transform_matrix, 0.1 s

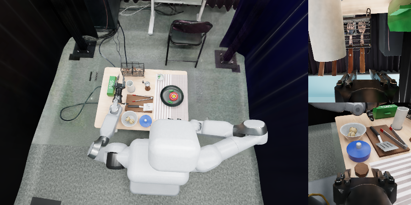R 275 -27 86, 19 71 -68, 97 -26 0, 56. L 654 326 177, 98 -6 18, 5 100 3, 34. Camera -21 28 1351, 35 1 -94, 5 -100 1
right matrix: 0.177 0.965 0.192 0.275 0.655 -0.261 0.709 -0.027 0.735 0.000 -0.678 0.086; gripper: 0.056
left matrix: 0.180 0.055 0.982 0.654 0.019 0.998 -0.059 0.326 -0.984 0.029 0.178 0.177; gripper: 0.034

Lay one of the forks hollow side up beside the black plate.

right matrix: 0.178 0.965 0.192 0.275 0.654 -0.261 0.710 -0.027 0.735 -0.001 -0.678 0.086; gripper: 0.058
left matrix: 0.177 0.056 0.983 0.672 0.018 0.998 -0.060 0.324 -0.984 0.028 0.175 0.179
